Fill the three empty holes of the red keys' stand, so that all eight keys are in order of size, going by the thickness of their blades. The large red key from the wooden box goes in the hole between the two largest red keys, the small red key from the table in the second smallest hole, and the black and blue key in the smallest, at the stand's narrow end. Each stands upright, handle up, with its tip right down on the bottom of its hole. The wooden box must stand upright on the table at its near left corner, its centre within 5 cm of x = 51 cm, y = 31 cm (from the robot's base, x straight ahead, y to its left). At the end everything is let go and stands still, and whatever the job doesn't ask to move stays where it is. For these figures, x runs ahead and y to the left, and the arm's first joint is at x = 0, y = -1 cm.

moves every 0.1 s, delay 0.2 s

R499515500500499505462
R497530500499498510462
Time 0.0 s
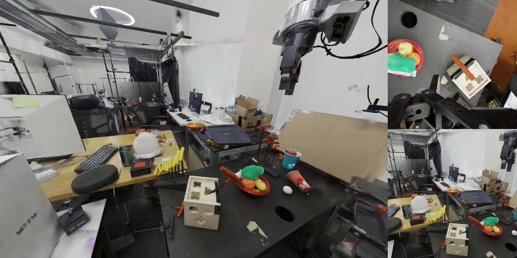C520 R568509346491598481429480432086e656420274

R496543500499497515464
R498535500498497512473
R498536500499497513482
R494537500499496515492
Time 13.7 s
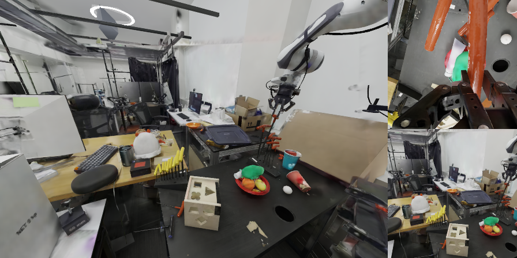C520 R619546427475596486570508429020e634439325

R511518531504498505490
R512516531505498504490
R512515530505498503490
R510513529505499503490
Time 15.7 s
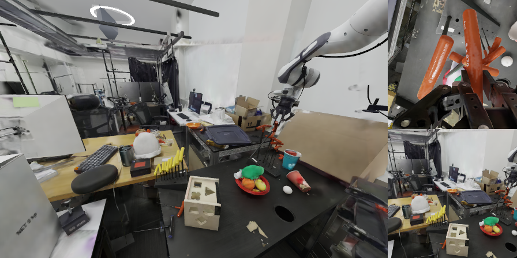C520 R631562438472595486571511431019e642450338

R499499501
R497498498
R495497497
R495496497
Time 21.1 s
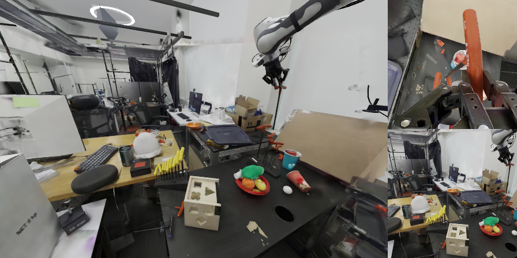C520 R625506443554583513553478418019e624440321

R493534499
R491528496502499500490
R490522494
R488516493502499500490
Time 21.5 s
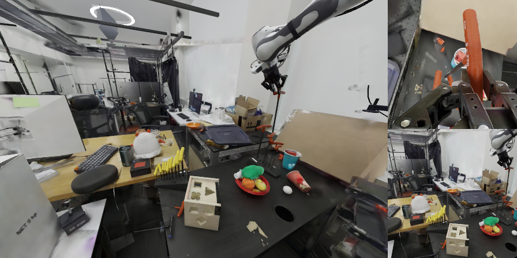C520 R624514443555583513553477418019e623440321

R487512492
R487509491502499500490
R487507491503499500490
R487506490503499500490
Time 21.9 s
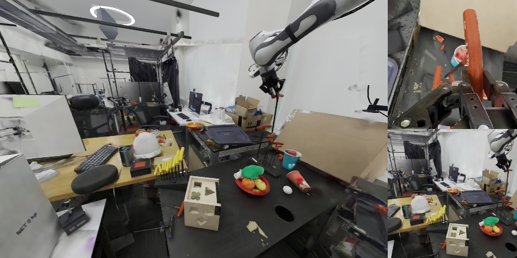C520 R622518441556582513553477418019e622441321

R486505490503499501490
R486504489503499501490
R487503488503498501490
R486502487503498502490
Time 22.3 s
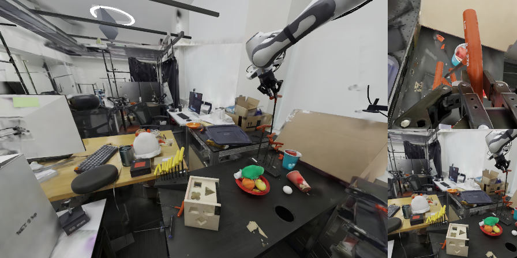C520 R618519439557581514552477418019e620441320

R485502486502499502490
R484502486502499502490
R484502486502499502490
R484502485502499502490
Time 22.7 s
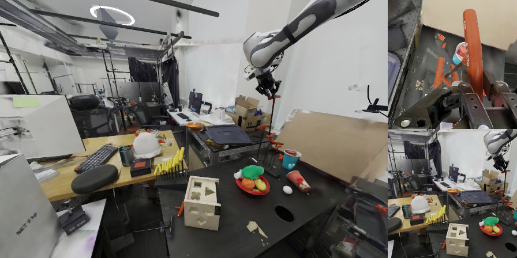C520 R614519437558580515552478418019e619440318

R483502484502499502490
R482501482502499502490
R482501481502499502490
R483501479502499502490
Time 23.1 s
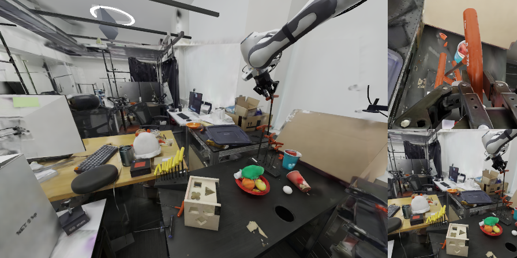C520 R610520436559579517552479417019e618440317

R486501478
R491501481
R493501481
R494500482
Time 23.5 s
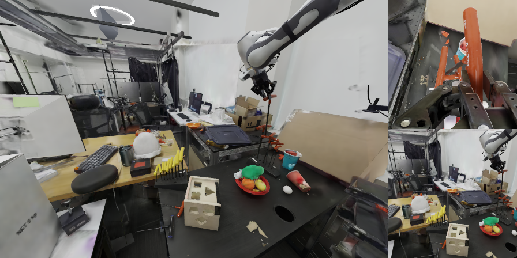C520 R605520433559579519553481417019e617439315

R495500482
R494500482501500501490
R494501481
R494501481
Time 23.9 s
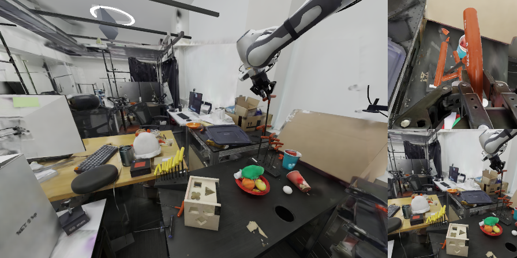C520 R603520430558579519553481417019e617438314

R495501482
R496501484
R498500486
R499500487
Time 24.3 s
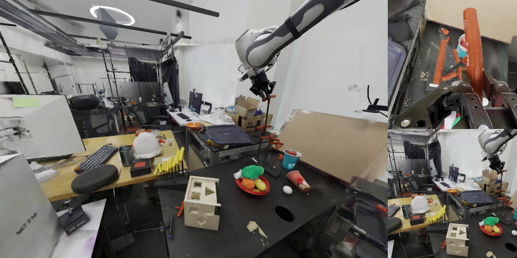C520 R602520428559578520553482417019e617437313

R499500487
R499501488
R499501489
R499500492
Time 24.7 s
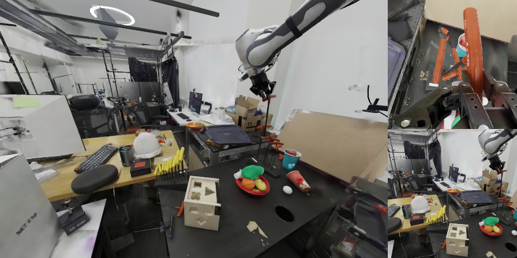C520 R602520427559578520552482417019e618437312

R499500496
hold
R499501502
R500501503
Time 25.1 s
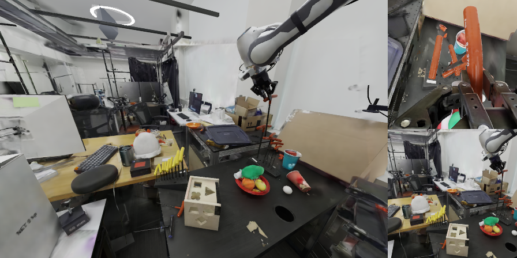C520 R602520424558579519553482417019e619435311

R500501504
R500501504
R500501504
R500501504
R500501504
R500501504
R500501504
R501501504
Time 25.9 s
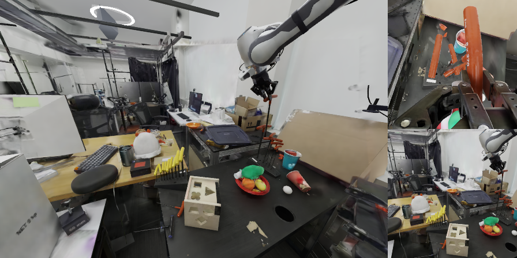C520 R601520424557580520553482417019e620435310

R501501503
R501501503
R500501502
hold
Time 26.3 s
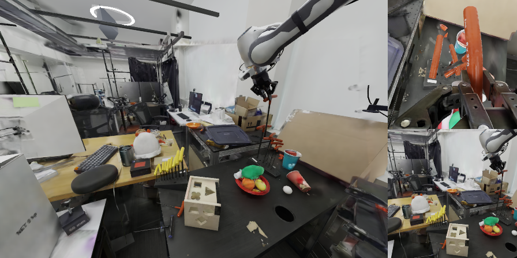C520 R602520425557579520553483417019e620435310

hold
R499499501
R499498501
hold
